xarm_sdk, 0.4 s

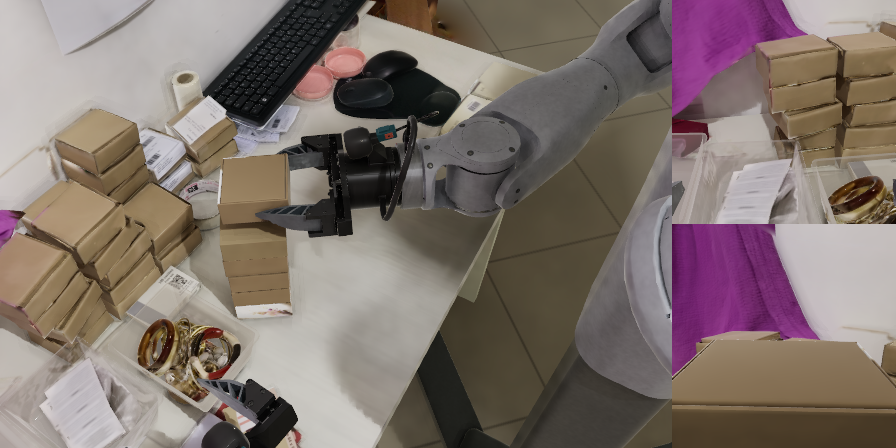R 420 84 210, 83 55 -6, 55 -83 -4, 72. L 348 348 187, 94 -17 -30, -17 -98 0, 83. Camera 107 471 762, 31 -54 -78, -87 -50 0
right.set_servo_cartesian([419.7, 84.1, 210.0, -147.3, -85.9, 1.0])
right.set_gripper_position(743)
left.set_servo_cartesian([348.1, 347.9, 187.4, 179.8, -72.6, -9.7])
left.set_gripper_position(850)

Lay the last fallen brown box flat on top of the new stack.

right.set_servo_cartesian([422.1, 90.0, 206.0, -103.8, -89.1, -41.0])
right.set_gripper_position(633)
